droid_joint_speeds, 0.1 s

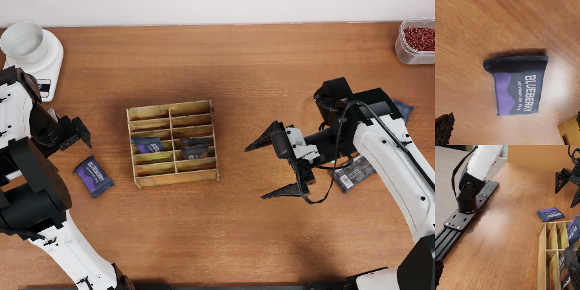R joints 13 91 73 -79 -72 -100, 218 -32 256, -25 92 -31, 96 29 6, 86. L joints 26 122 98 -80 4 -12, 320 390 75, -19 -16 -97, 62 -79 1, 86. Camera 15 35 901, 37 1 -93, -1 -100 -2

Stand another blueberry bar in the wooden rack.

[0.00, 0.00, 0.00, 0.00, 0.00, 0.00, 0.00, 0.01, -0.02, -0.14, 0.09, 0.01, 0.00, 0.00]
